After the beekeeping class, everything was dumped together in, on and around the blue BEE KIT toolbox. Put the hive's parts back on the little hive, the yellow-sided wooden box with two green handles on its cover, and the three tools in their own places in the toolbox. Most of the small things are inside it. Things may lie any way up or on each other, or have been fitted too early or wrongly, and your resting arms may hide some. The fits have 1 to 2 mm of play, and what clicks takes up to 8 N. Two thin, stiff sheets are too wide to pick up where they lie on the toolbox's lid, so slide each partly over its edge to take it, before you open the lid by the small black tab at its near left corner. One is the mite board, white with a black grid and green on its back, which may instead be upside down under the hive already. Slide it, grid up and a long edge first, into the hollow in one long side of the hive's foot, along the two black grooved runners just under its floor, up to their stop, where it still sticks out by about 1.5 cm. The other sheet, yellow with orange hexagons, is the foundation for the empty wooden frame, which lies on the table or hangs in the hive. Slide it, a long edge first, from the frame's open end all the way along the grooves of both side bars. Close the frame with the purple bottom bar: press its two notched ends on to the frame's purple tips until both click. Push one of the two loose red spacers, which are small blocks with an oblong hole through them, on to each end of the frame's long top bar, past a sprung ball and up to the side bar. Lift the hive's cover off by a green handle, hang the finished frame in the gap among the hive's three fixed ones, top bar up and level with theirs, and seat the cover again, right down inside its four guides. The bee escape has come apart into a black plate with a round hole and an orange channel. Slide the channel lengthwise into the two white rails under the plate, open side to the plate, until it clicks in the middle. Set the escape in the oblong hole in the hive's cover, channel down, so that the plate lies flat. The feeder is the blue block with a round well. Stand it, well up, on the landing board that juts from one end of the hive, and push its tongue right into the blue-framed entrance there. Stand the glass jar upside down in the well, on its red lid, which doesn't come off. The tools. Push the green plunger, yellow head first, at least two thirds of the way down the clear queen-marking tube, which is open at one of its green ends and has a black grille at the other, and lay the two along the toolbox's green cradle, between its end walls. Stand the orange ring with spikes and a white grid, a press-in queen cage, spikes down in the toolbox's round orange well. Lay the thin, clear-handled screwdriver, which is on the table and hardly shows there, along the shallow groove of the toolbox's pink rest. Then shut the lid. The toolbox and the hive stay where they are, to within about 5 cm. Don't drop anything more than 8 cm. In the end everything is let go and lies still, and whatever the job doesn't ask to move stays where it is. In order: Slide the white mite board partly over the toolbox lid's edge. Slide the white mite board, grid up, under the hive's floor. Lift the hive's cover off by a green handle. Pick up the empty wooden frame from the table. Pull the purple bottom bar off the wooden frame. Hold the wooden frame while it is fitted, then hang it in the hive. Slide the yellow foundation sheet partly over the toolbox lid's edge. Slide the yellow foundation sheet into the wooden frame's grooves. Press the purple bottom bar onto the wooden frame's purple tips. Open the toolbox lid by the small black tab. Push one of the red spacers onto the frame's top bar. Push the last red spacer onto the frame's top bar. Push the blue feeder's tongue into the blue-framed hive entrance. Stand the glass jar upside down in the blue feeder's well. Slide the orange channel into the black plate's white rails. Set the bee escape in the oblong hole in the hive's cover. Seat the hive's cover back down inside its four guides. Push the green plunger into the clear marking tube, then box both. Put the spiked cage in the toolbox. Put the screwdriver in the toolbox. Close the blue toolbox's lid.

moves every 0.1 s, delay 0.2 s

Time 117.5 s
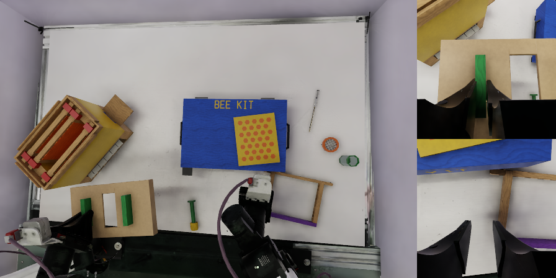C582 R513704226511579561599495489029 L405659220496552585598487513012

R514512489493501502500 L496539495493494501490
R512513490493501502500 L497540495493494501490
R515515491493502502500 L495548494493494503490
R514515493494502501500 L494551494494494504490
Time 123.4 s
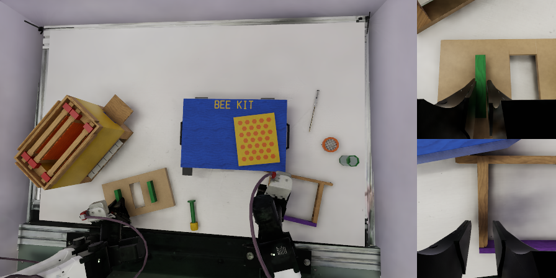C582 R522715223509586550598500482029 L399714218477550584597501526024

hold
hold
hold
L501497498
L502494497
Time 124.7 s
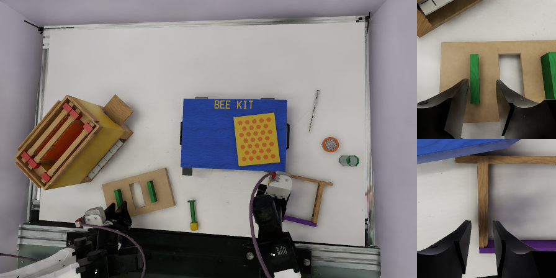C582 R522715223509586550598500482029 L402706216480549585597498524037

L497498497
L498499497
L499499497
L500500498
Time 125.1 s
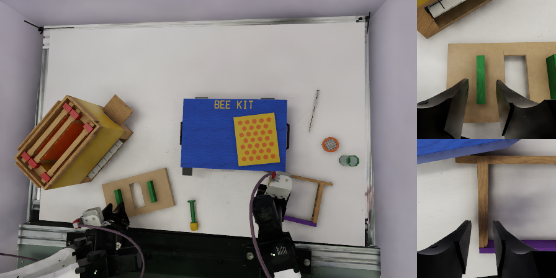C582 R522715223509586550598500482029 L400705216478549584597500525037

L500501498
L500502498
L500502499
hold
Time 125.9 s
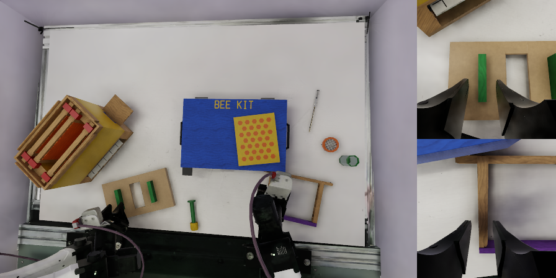C582 R522715223509586550598500482029 L400705215477550583597501526037

R502504500
R502507500499500500500
R501509500
R499508501
R498507502
R498507503
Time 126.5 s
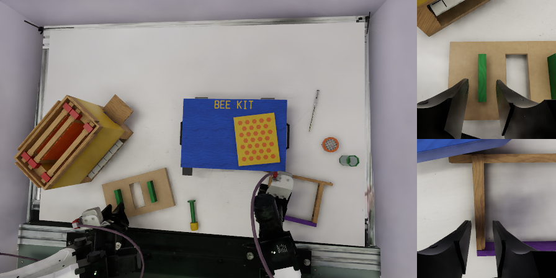C582 R523717222510587548598500480029 L400705215477550583597500526037

R497507503
R497505502
R497502502
R497500502
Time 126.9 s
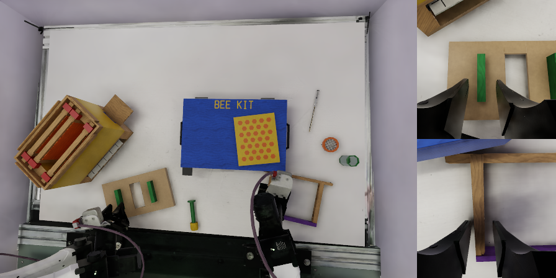C582 R523720222510587548598499480029 L400705215477550583597500526037

R498500502
R498500501
hold
hold
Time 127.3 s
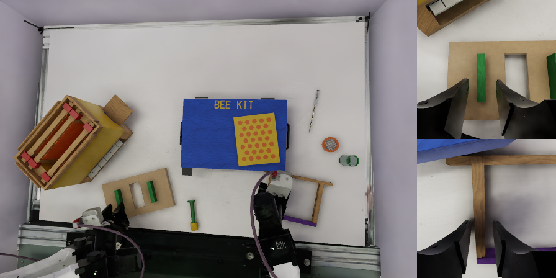C582 R523720223510587549598500480029 L400705215477550583597500526037

hold
hold
R499500499499500500471
R499500499500500500471
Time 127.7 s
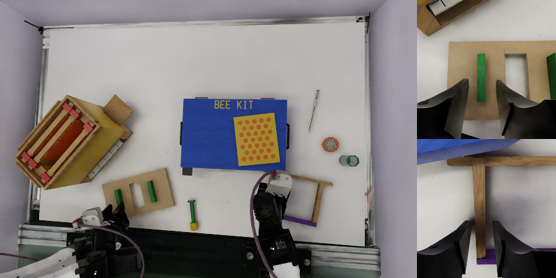C582 R522720223510587549598500481029 L400705215477550583597500526037

R499499496500501500482
R500498493500501500489
R501498489500501500488
R501497485500501500488
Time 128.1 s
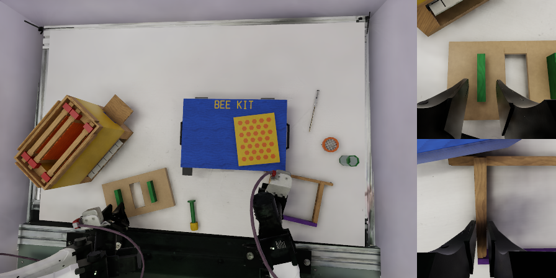C582 R522720223509587549598500481013 L400705215477550583597500526037

R501495483
R501494482
R502490483498502499490
R504487483498503498490
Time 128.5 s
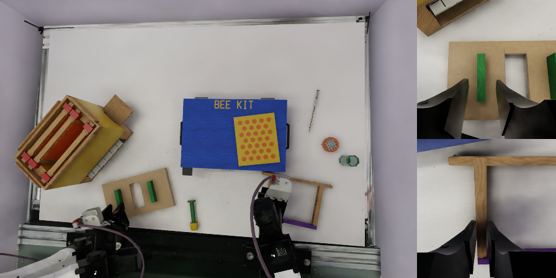C582 R522719220508586550598501483013 L400705215477550583597500526037

R505480486498503498490
R504471491500503498490
R504461497501503498490
R504456499501503498490
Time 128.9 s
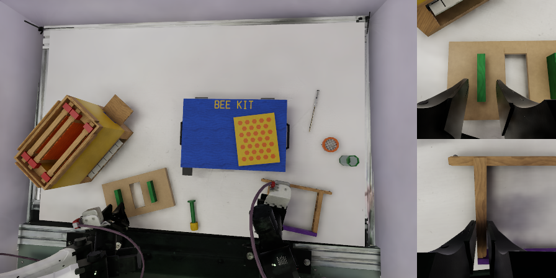C582 R521717215507588548599501483013 L400705215477550583597500526037

R505467498500503498490
R505480497500503498490
R506492495499503497490
R506494496499503497490
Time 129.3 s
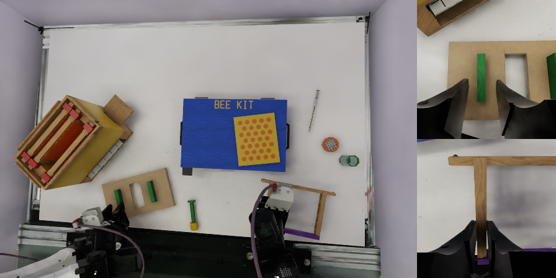C582 R521707216506587549599502483013 L400705215477550583597500526037

R505493499501503498490
R504493500502503498490
R503493501502502498490
R502493502
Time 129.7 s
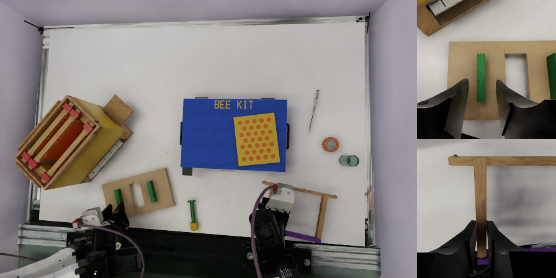C582 R522707214508588547598501482013 L400705215477550583597500526037

R501494502
R501497502
hold
hold
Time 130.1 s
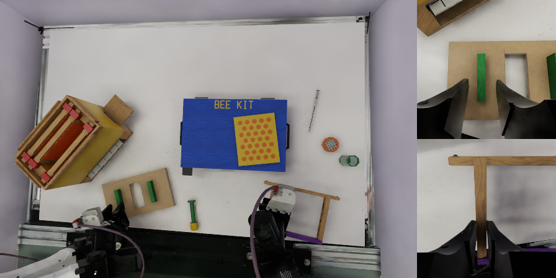C582 R522705215510587548598499481013 L400705215477550583597500526037

hold
R496497500501501503490 L503496499501502499513
R492493499502502504490 L506493498501503498513
R484485499503503508490 L512485498503505496510
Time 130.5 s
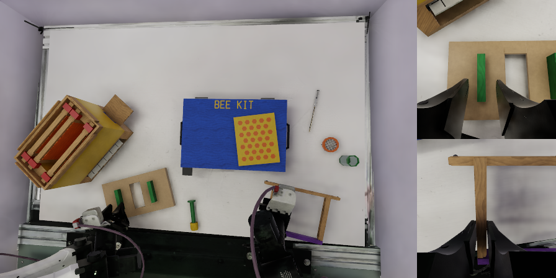C582 R522705215510587548598499480013 L400705215477550583597500526038

R477478498504504512490 L518477497504507493500
R471470497505507516490 L526466497506510490500
R466466495505509519490 L530459496508511487500
R460461493505511522490 L533453496510513486500
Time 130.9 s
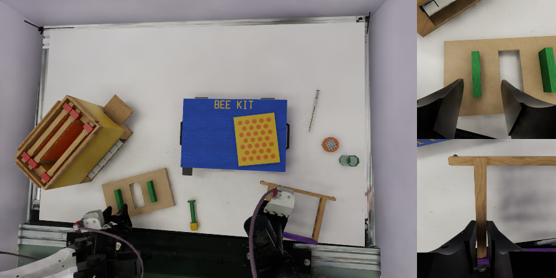C582 R518700215505585552598507479013 L403702214484550585598498520050

R458459493505513524490 L535449496511514485500
R458458495505515525490 L537445496512515484500
R459457498505517526490 L539442496512516484500
R459456505506518526490 L541441495512517484500
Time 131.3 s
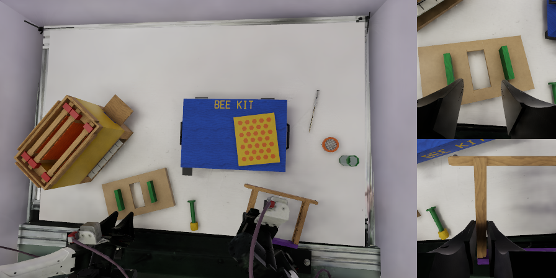C582 R505687214490580559593529477013 L414690212503546589598482506050

R459455511506519526490 L544440495513517483500
R457455517505519527490 L546439494513517482500
R455453522506518527490 L548437494513518482500
R453450527508517528490 L550435493512518481500
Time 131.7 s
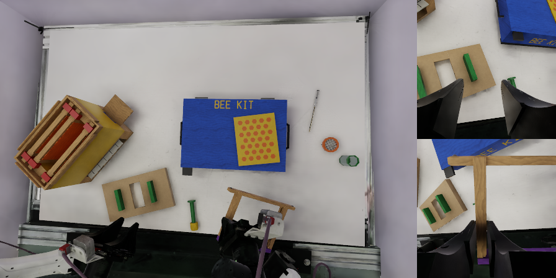C582 R492672214479571567580552470013 L425676209525536590594468487050

R451447529510516529490 L551432492512518480500
R450445529511515530490 L549439493512517482500
R450443528511515530490 L548445493511517484500
R464456521509511524490 L544458496508516486500
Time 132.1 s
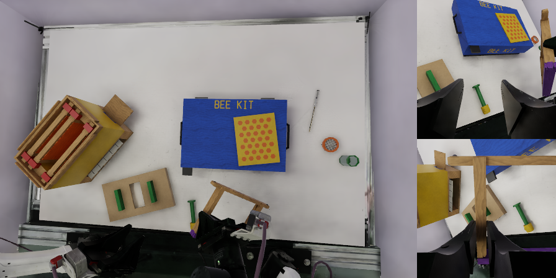C582 R479660221475562574562569464013 L436659208544520588584455469050

R479469515507508517490 L538466498506514488500
R491484510504505510490 L532475499504512490500
R495491506503503506490 L526481497503511492500
R495493504502502505490 L521486498502509493500
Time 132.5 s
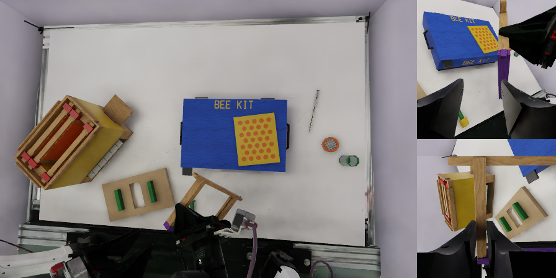C582 R469650226472551581545582464013 L446650208553510584576451457050

R495493504502501504490 L518489499501507494500
R496495503501501503490 L516492500501506494500
R496498501 L516494501500506495500
R498500501 L516495501500506495500
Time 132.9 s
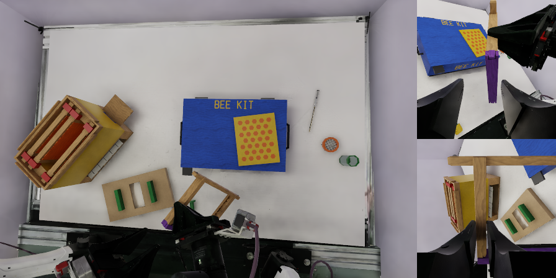C582 R469649227472549582542584464013 L450648208556507583574450454050

L515494501500506494500
L513493498500506494500
L511492497500506494500
L509491496500506495500
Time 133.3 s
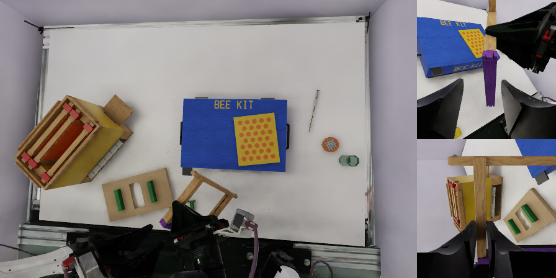C582 R468648228472548583540585465013 L453649210556507583574450454050

L507490496500505495500
L507490496500505495500
L507490496501505495500
L506491497501505495500
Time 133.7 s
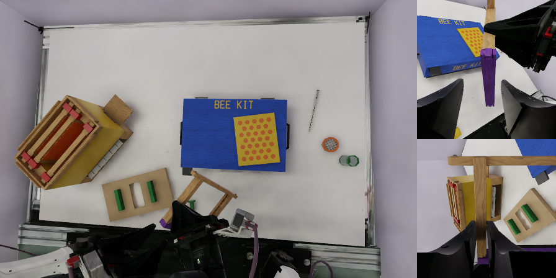C582 R468648228472548583540585465013 L454650210557507582574451454050

L504493498500503496500
L502496499500502498500
L500498499
hold
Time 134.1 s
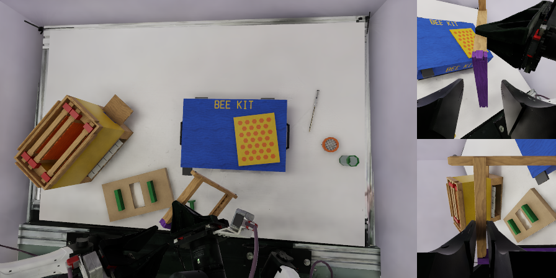C582 R468648228472548583540585465013 L456648210560505580570448451050

hold
hold
hold
hold
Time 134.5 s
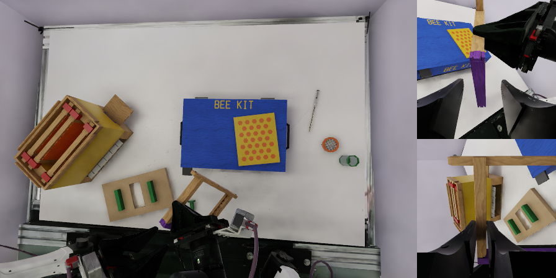C582 R468648228472548583540585465013 L456648209561505579569447450050

L501503503
L502505505
L505507508
L509509509
L512510508
L512508507
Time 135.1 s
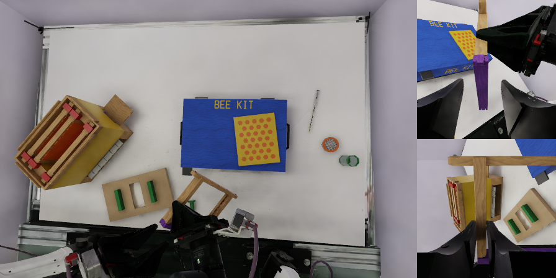C582 R468648228472548583540585465013 L455648211560504580569447451050

L511507505
L509506502
L508503502
L508503502
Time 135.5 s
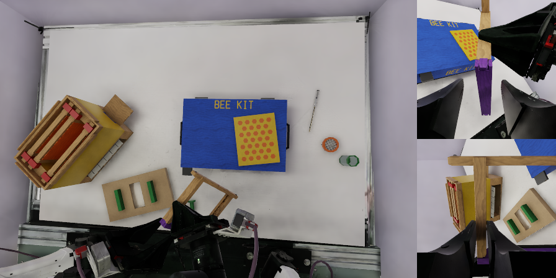C582 R468648228472548583540584465013 L458651214560505580570448451050

L510505504
L508505504
L507503502
L504501500
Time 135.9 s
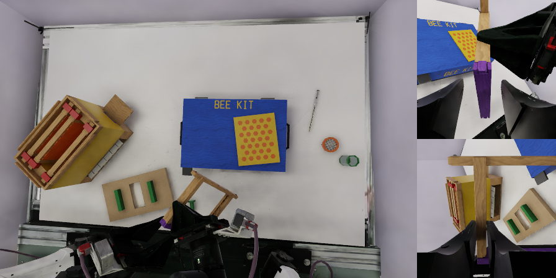C582 R468648228472548583540584465013 L460651215560505580570448451050

L503500499
L503501499
L503501499
L503501500
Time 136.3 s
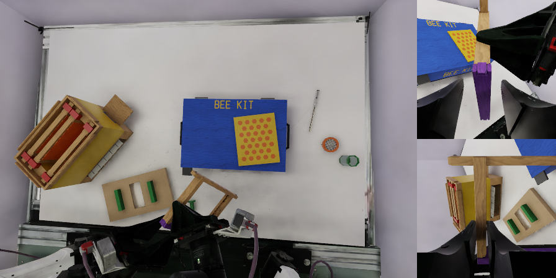C582 R468648227472548583540584465013 L461651215560505580570448451050

L502501500
hold
hold
hold
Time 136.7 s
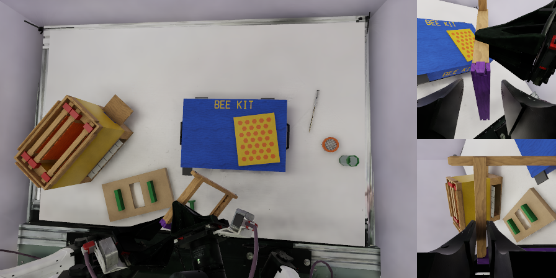C582 R468648227472548583540584465013 L461652215561505579569448450050

L500499500500500499460
L500499500500500499460
L498499498500500500461
L497500496499499501481
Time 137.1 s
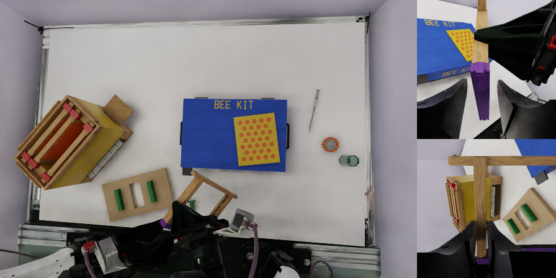C582 R468648227472548583540584465013 L461652215561505579569448450030

L496499493498498502481
L494499491498497502481
L492498490497497503490
R501499501 L492497489497497503490
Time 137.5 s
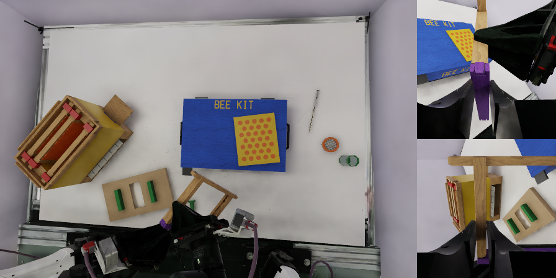C582 R468648227471549583540584465013 L461652215561505579569448450020

R502498503 L491497488497497504490
R503498503 L491497487497497504490
R504499504502502499490 L493498489497498503490
R506500506503503498490 L492498489497498503490
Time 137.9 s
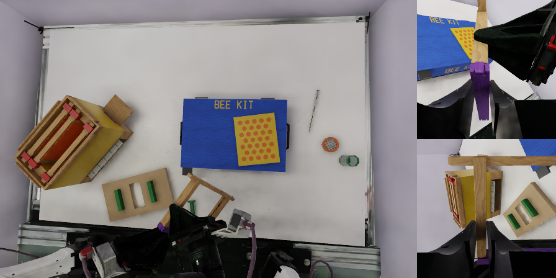C582 R466648226468549581540584464013 L460651213557508582572448454020

R506500506503503498490 L493498488497499503490
R506500505503503498490 L494498489498499503490
R505500504502502498490 L494499488497500503490
R498502497 L492497491497497502490
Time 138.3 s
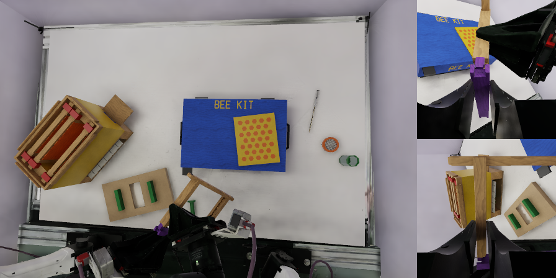C582 R467648227470549582540585464013 L459651211555510583574449456020

R494503494498496501490 L492493494497496500490
R494503494498496502490 L493492497498496499490
R494503494498496502490 L493494500499496499490
R495503495498496501490 L494495501499496499490
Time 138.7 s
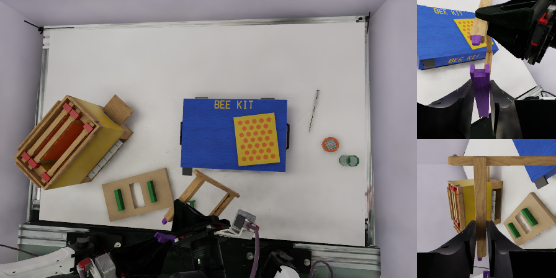C582 R469647228474547585541585465013 L458652207557514581575451456020

R496503496498497501490 L495494501500497498490
R497502497 L495493501500497498490
R498502498 L496493500500497498490
L497493500
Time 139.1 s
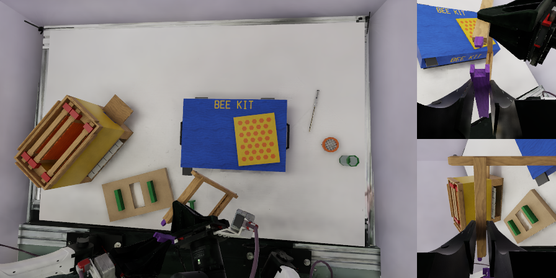C582 R468648228472547583540585465013 L458652208555515582576451457020

L498495500
L498499501
hold
hold
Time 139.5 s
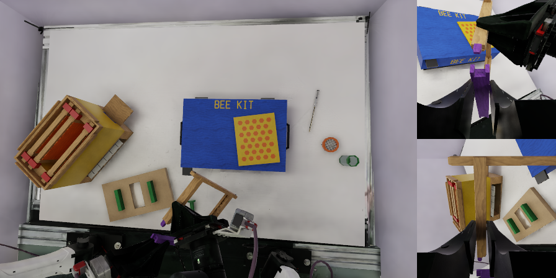C582 R468648227471548583541584465013 L457650208554514583576450459020

hold
L501502500
L501502500
L501502500
L501502500
L501502500
L501502500
R505501504500503500490 L503503498501503503490
R509503506500505500490 L505504497502506506490
R516504512500510500490 L508508495503510510490
R522503517500514500490 L512512493504514513490
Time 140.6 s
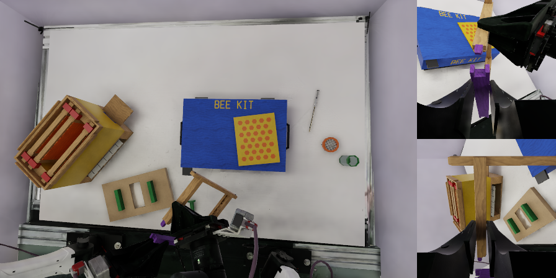C582 R468648227471548583540585465013 L457650208554513583576450459020

R530503523500519500490 L514516492505518517490
R536504526500521499490 L516519491506520519490
R541505528499523498490 L517522490506522521490
R544506529499524497490 L518523488506523522490
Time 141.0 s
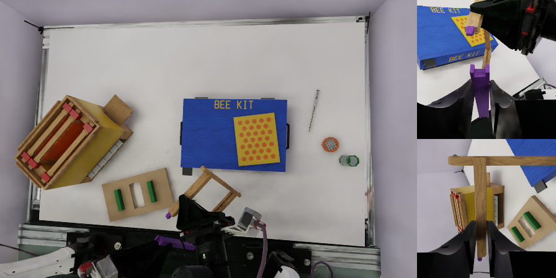C582 R473648232480547586534586461013 L459651206561516577575458449020

R534506521499518497490 L514519490505519517490
R534505520499516496490 L513515490505518515490
R535504521499515496490 L513510490505518514490
R534504520498513496490 L513509492505516513490
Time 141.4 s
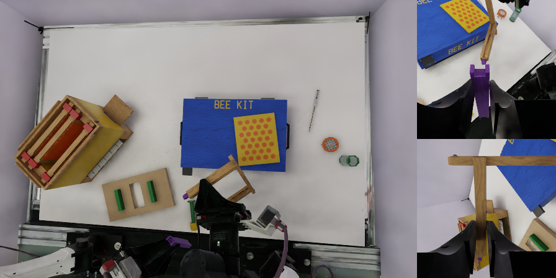C582 R484648240497547588524586455013 L463658204570525567571474435020

R538503521498512496490 L514508492504516513490
R536502520498509496490 L514507492504516512490
R537500521498507497490 L513505492504516511490
R522499514499502497490 L514507491505519513490
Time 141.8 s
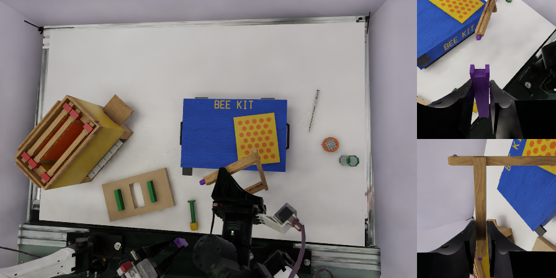C582 R496649246512547588517586452013 L465662202575533558565485425020

R507499506499498498490 L516509490506521515490
R496500500499495498490 L518511489506523517490
R493501499499495499490 L518512488506524517490
R495501499499496499490 L517513488506524518490
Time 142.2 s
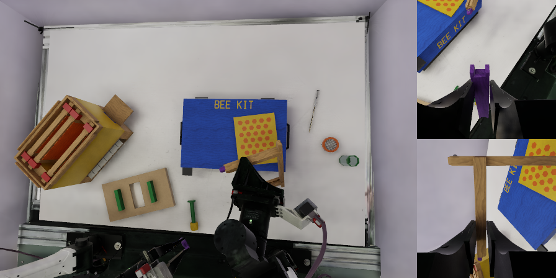C582 R505648251520547586514585450013 L468666200577541548554496416020

R496501499499497499490 L516513488506524517490
R497501499 L516513488506524517490
R498500499 L515514488506525517490
L515514489506525518490
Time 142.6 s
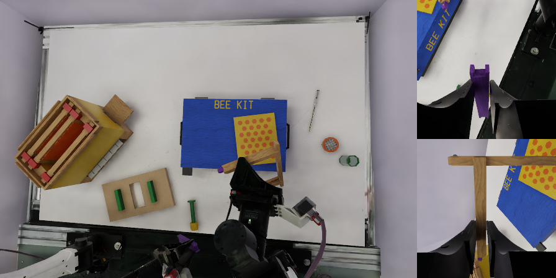C582 R504649251518548586516585450013 L473671197577553535536509407020

L514514490506525518490
L513515492506525518490
L510518495506524518490
L507520499505524518490
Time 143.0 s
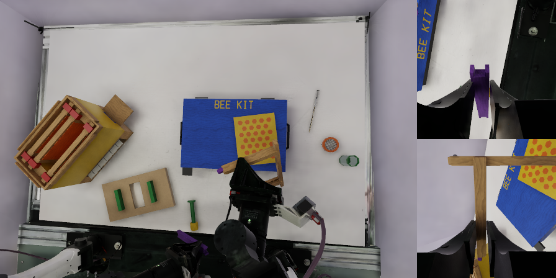C582 R504649250517548586517585449013 L476675195573564524517517403020

L505522503505524518490
L503523506505525518490
L502524507505525518490
L502524506504526518490
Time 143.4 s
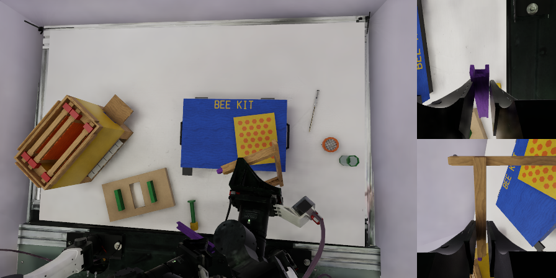C582 R504649250517548586517585449013 L479683195562577514491524403020

L502524506504526518490
L501524506504526518490
L500525507504525518490
L499526507503525519490
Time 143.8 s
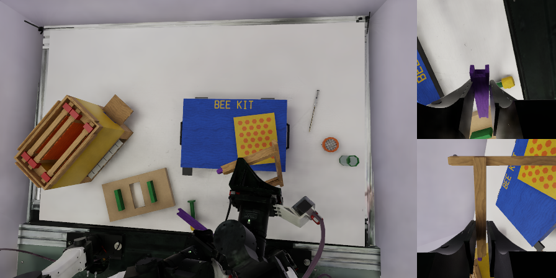C582 R504649250517548586517584449013 L481690198549587507467526409020

L499525507503525519490
L498526508503525520490
L496526507502525520490
L495526508502524520490
